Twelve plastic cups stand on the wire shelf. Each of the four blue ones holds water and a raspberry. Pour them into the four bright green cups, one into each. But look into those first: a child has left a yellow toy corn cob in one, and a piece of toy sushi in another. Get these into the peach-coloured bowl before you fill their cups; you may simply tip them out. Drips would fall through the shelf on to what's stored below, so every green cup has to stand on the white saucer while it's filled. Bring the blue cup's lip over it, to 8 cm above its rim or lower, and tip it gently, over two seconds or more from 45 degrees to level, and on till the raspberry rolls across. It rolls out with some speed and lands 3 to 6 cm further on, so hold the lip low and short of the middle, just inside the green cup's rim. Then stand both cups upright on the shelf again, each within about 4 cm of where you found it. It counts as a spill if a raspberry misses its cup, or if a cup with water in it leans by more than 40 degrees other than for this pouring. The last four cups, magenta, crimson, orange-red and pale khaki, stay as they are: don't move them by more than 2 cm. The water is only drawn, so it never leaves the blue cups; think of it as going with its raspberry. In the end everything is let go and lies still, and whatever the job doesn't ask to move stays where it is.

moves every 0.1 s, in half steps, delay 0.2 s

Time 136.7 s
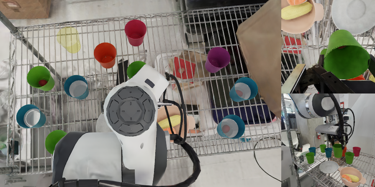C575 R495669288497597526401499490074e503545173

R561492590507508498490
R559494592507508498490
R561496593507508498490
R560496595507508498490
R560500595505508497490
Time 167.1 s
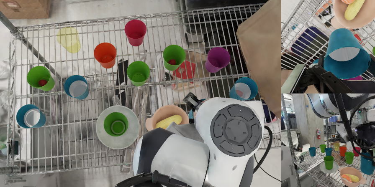C575 R541668279514596524427493568075e506542170

R418482480495532503490
R419484483493534502490
R423484484493534502490
R421482490494534501490
R421482495494534501490
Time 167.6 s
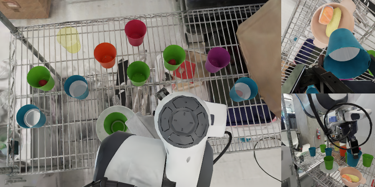C575 R524668279513597521439491578075e498542169

R426482499496532499490
R426486502494534498490
R427488505494534498490
R428492506494534498490
R426492509495534496490
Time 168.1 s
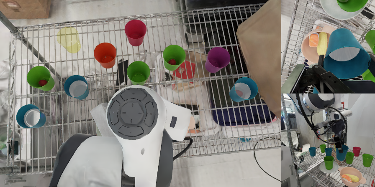C575 R504667278512598517455490589075e490542167

R424492511495534496490
R426492512497534497490e464522507
R423492512497534497490e464522507
R422492511496536499490
R423494510496534499490
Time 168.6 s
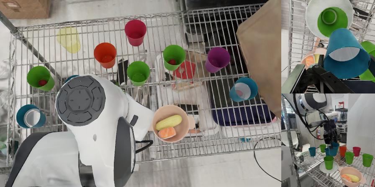C575 R487667280512598514471490595075e483545167

R419496511496534499490
R416498512496534499490
R422500511496534499490
R442500512497528497490
R465514508497524497490
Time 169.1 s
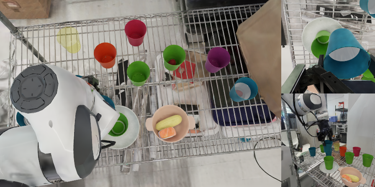C575 R473667281512599511486491599075e478548168

R485524506497522497490
R497530503497522497490
R500528503497520497490
R499522504498518499490
R498516506498516499490
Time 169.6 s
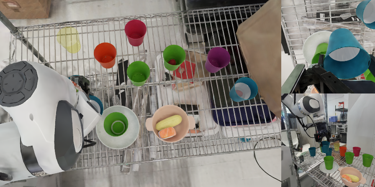C575 R466672281512599508498492600075e474553170

R498512506500514500490
R498510506500514500490
R498510506500514500490
R498508509500512500490
R498504509501510498490
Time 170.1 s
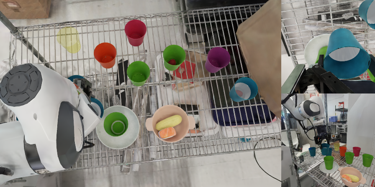C575 R466676281512599507502493600075e473555171

R500498510501508498490
R500494510501508498490
R501492508501508498490
R501492508501508498490
R502494507500506500490
